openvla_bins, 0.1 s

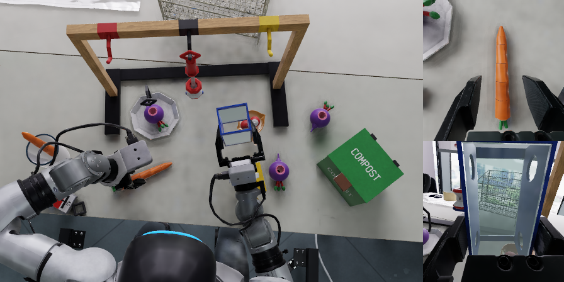R 50 -28 823, -16 -99 4, 98 -17 -7, 60. L -164 69 893, 42 10 90, 40 87 -29, 46. Camera 927, 0 -25 -97

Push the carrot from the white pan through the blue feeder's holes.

128 128 128 128 128 128 60 123 130 127 132 143 128 163
